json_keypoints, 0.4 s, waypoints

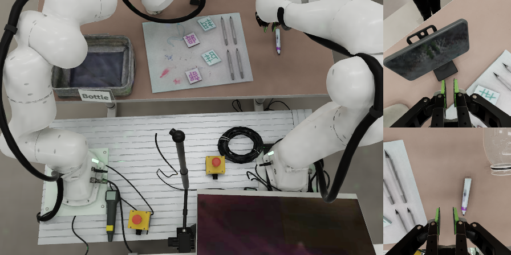R 459 -348 89, 0 -1 -100, 0 -100 1, 27. L 628 -72 81, 41 -29 -87, -58 -82 0, 15. Camera -265 -25 1155, 30 -1 -95, -4 -100 0
{"right": {"points": [460.0, -347.4, 208.5, 459.5, -324.8, 88.4, 459.4, -371.8, 88.7]}, "left": {"points": [579.0, -37.6, 184.9, 618.0, -86.5, 81.0, 638.3, -57.9, 81.0]}}

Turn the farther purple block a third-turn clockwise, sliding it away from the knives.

{"right": {"points": [460.1, -347.5, 208.5, 459.6, -324.9, 88.3, 459.5, -371.8, 88.7]}, "left": {"points": [542.4, -34.8, 183.1, 548.5, -88.0, 70.1, 595.7, -35.7, 70.0]}}
